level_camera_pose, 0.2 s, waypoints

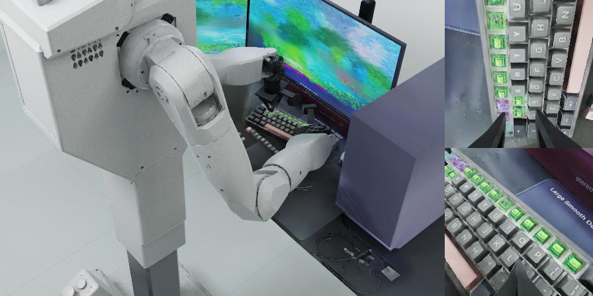R 278 1526 1617, -10 62 77, 99 1 12, 0. L 173 1494 1723, 9 99 10, -62 14 -78, 27. Base. Camera 1563, 0 70 71, 100 0 0
R569882654490562577599501512000 L543873681509599510438514422027 B500500500

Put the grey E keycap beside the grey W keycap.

R569884654492565576599500510000 L544875680509599510438514422029
